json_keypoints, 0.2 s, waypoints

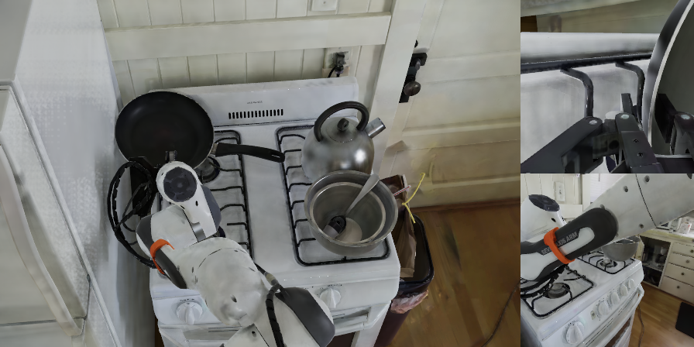R 901 90 49, 67 -7 -74, 70 -26 67, 23. Camera -37 252 1220, 57 -25 -78, -41 -91 0
{"arm": {"points": [820.6, 98.7, 137.3, 886.5, 95.3, 34.8, 916.4, 84.4, 63.4]}}

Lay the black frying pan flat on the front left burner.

{"arm": {"points": [826.4, 97.1, 133.7, 900.9, 91.5, 39.2, 915.1, 86.4, 52.9]}}
